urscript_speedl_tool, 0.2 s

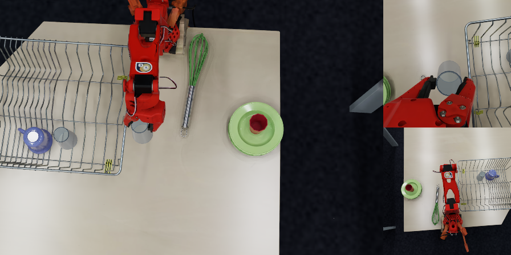R -99 1092 246, 0 96 -28, -98 6 19, 36. Camera 1262, 1 98 22, 100 -1 0

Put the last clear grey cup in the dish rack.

speedl(in_tool([0.104, 0.181, -0.049, -0.16, 0.35, 0.68]), a=5)
rq_move(255)
